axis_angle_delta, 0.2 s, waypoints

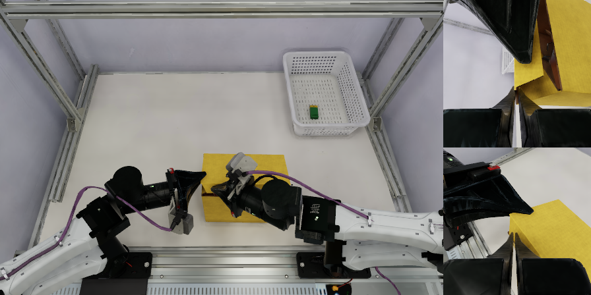R 131 22 262, 53 82 -20, 83 -56 -9, 0. L 169 54 251, 26 -96 -13, -40 2 -92, 3. Camera -167 1 954, 51 1 -86, 0 -100 -1

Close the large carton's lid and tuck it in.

right position: 2.2 -1.5 -2.1; rotation: -0.70 -0.17 -0.69 6.8
left position: -2.5 -0.7 1.0; rotation: -0.21 0.26 -0.94 7.6; gripper: 0.0
